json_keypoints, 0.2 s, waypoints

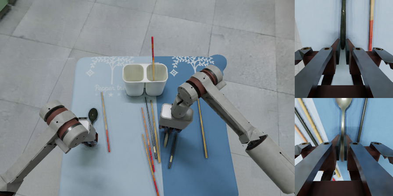R 547 46 15, 1 1 -100, -22 -98 -1, 6. L 511 318 15, 0 -1 -100, 0 -100 1, 9. Camera 370 145 718, 40 -4 -92, -4 -100 3
{"right": {"points": [545.9, 45.1, 135.5, 549.5, 59.0, 15.6, 543.8, 33.5, 15.3]}, "left": {"points": [511.4, 318.3, 135.5, 511.2, 303.0, 15.5, 511.2, 332.4, 15.4]}}

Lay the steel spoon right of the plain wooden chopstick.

{"right": {"points": [546.1, 44.8, 139.8, 548.9, 55.8, 19.9, 544.5, 36.3, 19.7]}, "left": {"points": [511.4, 318.0, 136.3, 511.1, 296.1, 16.4, 511.2, 338.5, 16.2]}}
